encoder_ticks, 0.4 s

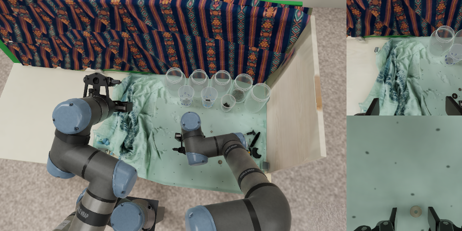R joints 106 -81 131 -140 -90 196, 366 24 23, 0 0 -100, 1 100 0, 44. L joints 72 -127 112 -102 -80 -17, 373 287 423, 48 2 -88, 2 -100 -2, 87. Camera 69 0 1186, 34 10 -93, 12 -99 -6
3258,1128,3537,455,1025,4278,44,2872,606,3323,884,1135,1857,87

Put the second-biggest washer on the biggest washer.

3109,972,3676,470,1025,4129,44,2872,606,3323,884,1135,1857,87
